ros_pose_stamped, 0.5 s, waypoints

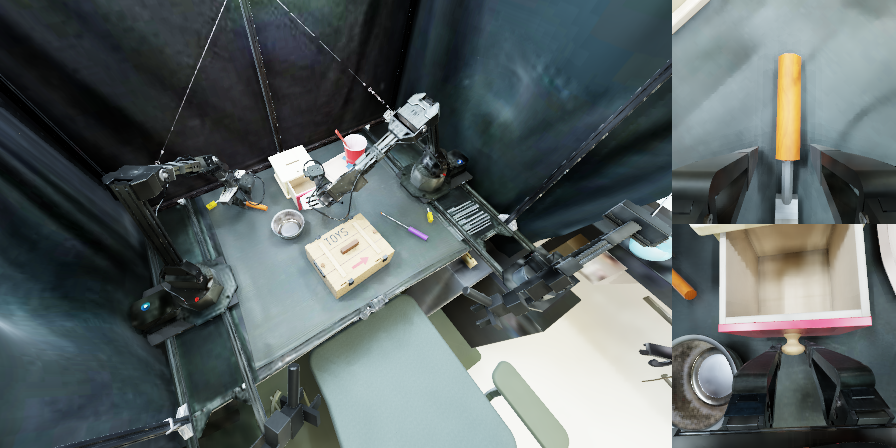R 116 1 53, 60 10 -80, -2 -99 -14, 23. L 272 221 17, -24 -25 -94, -71 70 -1, 42. Camera -434 216 837, 45 -26 -85, -50 -87 0
right_pose: {position: {x: 0.1162, y: 0.0011, z: 0.0525}, orientation: {x: -0.947, y: 0.030, z: -0.312, w: 0.063}}
right_gripper: {position: 0.0232}
left_pose: {position: {x: 0.2718, y: 0.2210, z: 0.0166}, orientation: {x: 0.379, y: -0.909, z: 0.071, w: 0.160}}
left_gripper: {position: 0.0421}

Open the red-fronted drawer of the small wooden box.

right_pose: {position: {x: 0.1119, y: 0.0022, z: 0.0603}, orientation: {x: -0.947, y: 0.036, z: -0.311, w: 0.072}}
right_gripper: {position: 0.0000}
left_pose: {position: {x: 0.2674, y: 0.2199, z: 0.0155}, orientation: {x: 0.376, y: -0.910, z: 0.067, w: 0.163}}
left_gripper: {position: 0.0415}
